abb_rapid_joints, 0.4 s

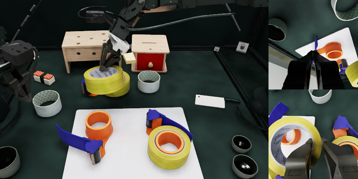R joints -16 20 -8 30 53 -31, 51 86 150, -26 57 -78, 96 15 -22, 17. L joints -11 -47 53 -11 59 23, -79 267 144, -24 -37 -90, 84 -54 0, 0. Camera -502 23 510, 77 -5 -63, -5 -100 2
T_ROB_R: MoveAbsJ [-15.7,20.1,-8.0,30.1,52.5,-31.2], vmax, fine, tool0;
T_ROB_R: g_MoveTo 16.6;
T_ROB_L: MoveAbsJ [-11.1,-47.0,53.4,-11.0,59.3,23.3], vmax, fine, tool0;
T_ROB_L: g_MoveTo 0.0;

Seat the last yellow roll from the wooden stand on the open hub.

T_ROB_R: MoveAbsJ [-11.2,24.4,-9.5,38.3,51.0,-38.5], vmax, fine, tool0;
T_ROB_R: g_MoveTo 0.0;
